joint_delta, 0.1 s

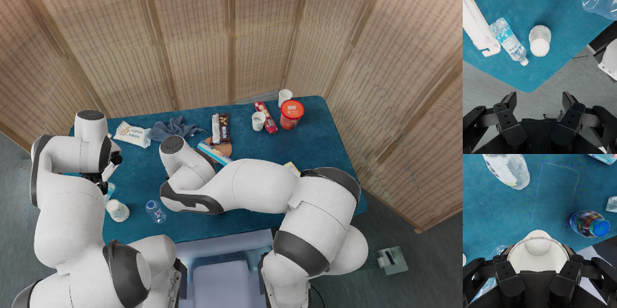R joints 26 -8 26 -142 5 134 22, 280 114 197, -1 -1 -100, -32 -95 1, 66. L joints 17 -33 2 -153 25 107 9, 264 436 278, -30 31 -90, -71 -70 -1, 70. Camera -142 -26 1190, 50 -3 -87, -5 -100 1

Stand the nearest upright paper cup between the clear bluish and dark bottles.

R510515525470495547549499 L500500500500500500500501
